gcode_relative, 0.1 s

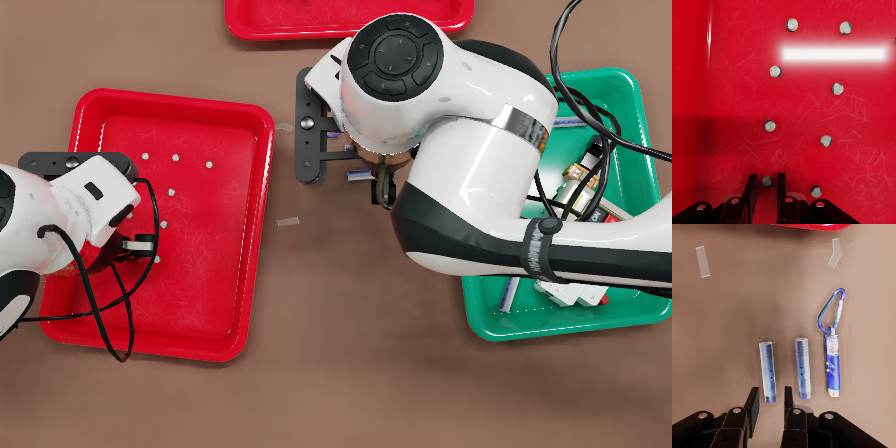R 498 -63 52, 1 -1 -100, 100 -3 1, 24. L 393 273 17, 0 0 -100, -2 -100 0, 21. Camera 307 -18 865, 14 2 -99, -2 -100 -2

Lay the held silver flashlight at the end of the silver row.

T1 G91 G1 X2.3 Y-8.9 Z9.1 A0.0 B-0.1 C-7.7 S23.7
T2 G91 G1 X0.0 Y0.0 Z0.0 A0.0 B0.0 C0.0 S20.1
